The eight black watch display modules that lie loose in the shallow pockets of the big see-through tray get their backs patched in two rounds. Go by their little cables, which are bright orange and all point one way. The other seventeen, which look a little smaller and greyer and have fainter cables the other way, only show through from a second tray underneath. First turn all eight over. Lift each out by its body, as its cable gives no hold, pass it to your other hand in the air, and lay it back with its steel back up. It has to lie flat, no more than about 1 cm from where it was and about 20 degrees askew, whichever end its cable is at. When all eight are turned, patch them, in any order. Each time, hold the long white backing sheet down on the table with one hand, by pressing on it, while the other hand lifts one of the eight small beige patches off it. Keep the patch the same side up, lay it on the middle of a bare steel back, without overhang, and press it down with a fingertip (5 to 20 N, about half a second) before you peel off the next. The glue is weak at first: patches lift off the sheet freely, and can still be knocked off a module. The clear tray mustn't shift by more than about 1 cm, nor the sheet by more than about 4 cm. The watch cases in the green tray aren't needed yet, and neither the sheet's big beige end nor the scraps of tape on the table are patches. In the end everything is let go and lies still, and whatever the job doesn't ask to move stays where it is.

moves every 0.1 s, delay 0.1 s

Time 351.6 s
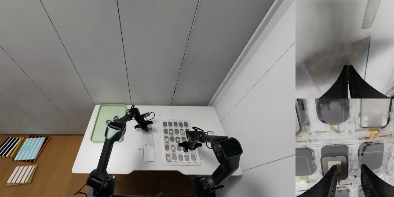C549 R580742327507600498600493498030 L501744364546585475588453504000

R500505498 L495512496498500502500
R500504498 L495513496498500502500
R500504498 L494513496498500503500
R500504498 L494513496498500503500
R500504498 L494513496498500503500
R500504498 L494513496498500502500
R500500500 L495512496498500502500
R500496501500500500500 L494512496498500503500
R500488501 L494513496498500503500
R500479501 L494513496498500503500
R490471510 L495512496498500502500
R479466519 L495513496498500502500
R469471524501500501500 L494513496498500503500
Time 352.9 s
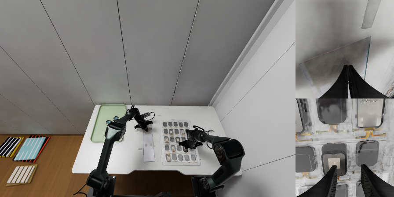C549 R580738328508600498600492498030 L501744364546585475588453504000

R464476523501500502500 L494513496498500503500
R463482521 L494513496498500503500
R461487517500501502500 L494512496498500502500
R459489514 L495512496498500502500
R457489513 L494513496498500503500
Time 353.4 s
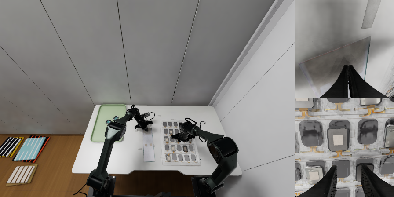C549 R564730339506600500600494499030 L501744364546585475588453504000

R470491508 L494513496498500503500
R470493506499501502500 L494513496498500503500
R465494505 L495512496498500502500
R458494506 L495512496498499502500
R468494503 L494513496498500503500
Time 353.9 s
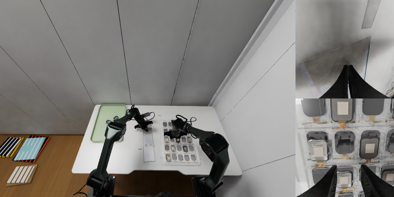C549 R550729344505600501600495500030 L501744364546585475588453504000

R468495501499501502500 L494513496498500503500
R464496500 L494513496498500503500
R457496500499500502500 L495512496498500502500
R468495498 L495512496498500502500
R468497495 L494513496498500503500
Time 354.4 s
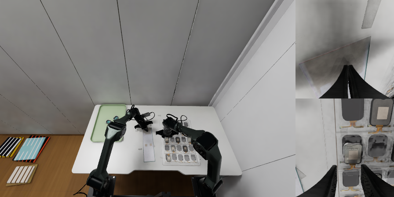C549 R536730346504600501600496500030 L501744364546585475588453504000

R464498494499501502500 L494513496498500503500
R458499494 L494513496498500503500
R468498494 L494512496498500502500
R469499491499500502500 L495513496498499502500
R466500489 L495513496498500503500
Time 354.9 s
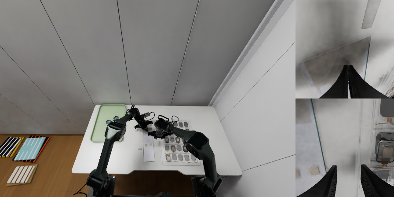C549 R522732344503600501600497501030 L501744364546585475588453504000

R460502488498500502500 L494513496498500503500
R469500490 L494513496498500503500
R470502488 L495513496498500502500
R468504485498500501500 L495512496498500502500
R467505485 L494512496498500503500
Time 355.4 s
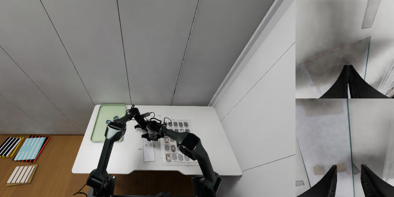C549 R510736341501600500600499501030 L501744364546585475588453504000

R474502487 L494513496498500503500
R480503489 L494513496498500503500
R484504490499500502500 L495512496498500502500
R486505491 L495512496498500502500
R485504492 L495512496498500502500
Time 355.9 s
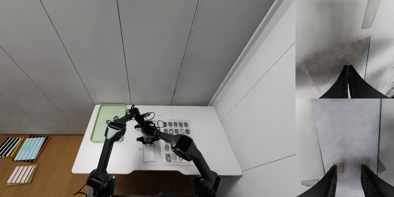C549 R501741337502600499600498502030 L501744364546585475588453504000

R486502494 L494513496498500503500
R489501497 L494513496498500503500
R492501499 L494513496498500503500
R493501500 L494513496498500502500
R493502500 L495512496498500502500
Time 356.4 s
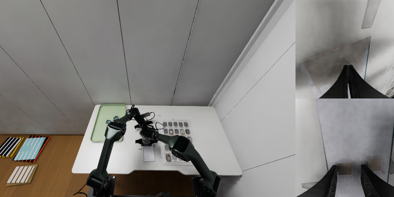C549 R499744335502600498600498502030 L501744364546585475588453504000

R494503499 L494513496498500503500
R494503499 L494513496498500503500
R494502499 L494513496498500503500
R494502499 L494512496498500502500
R494502499 L495512496498499502500
R495502499 L495513496498500503500
R494502499 L494513496498500503500
R495502500 L494513496498500503500
R496502500 L495512496498500502500
R496502500 L494512496498500502500
R496502500 L494513496498500503500
R497502499 L494513496498500503500
R497502499 L494513496498500503500
R497502500 L495512496498500502500
R497502499 L495512496498500502500
R497502499 L494513496498500503500
R497502499 L494513496498500503500
R498502499 L494513496498500503500
